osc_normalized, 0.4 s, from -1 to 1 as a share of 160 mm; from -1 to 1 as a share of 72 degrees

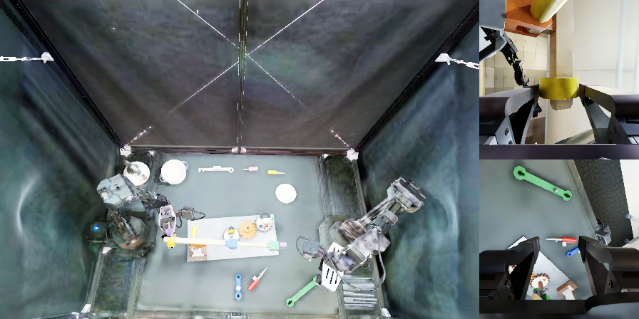R -173 -273 276, -20 24 -95, -84 46 29, 44. L -61 247 237, -79 -38 49, 54 -3 84, 45. Camera -232 12 1256, 45 -1 -90, 1 -100 2

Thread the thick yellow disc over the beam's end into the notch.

[0.000, 0.000, 0.000, 0.000, 0.000, 0.000, -0.45, -0.030, -0.002, 0.010, -0.002, -0.003, 0.058, -0.23]
